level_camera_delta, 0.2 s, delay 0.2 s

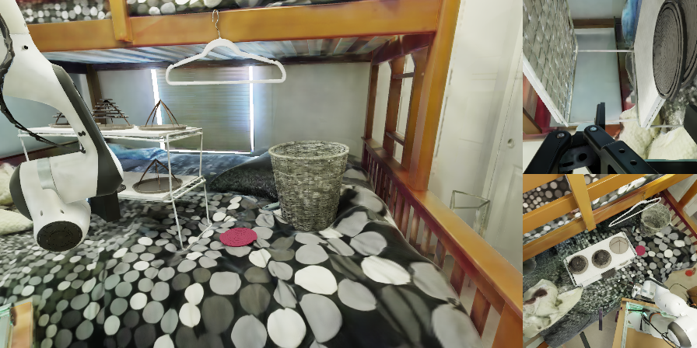R -540 264 748, -47 1 88, -4 100 -4, 70. Camera 587, -1 31 95, 100 2 0

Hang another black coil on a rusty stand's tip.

R462540525499514497478
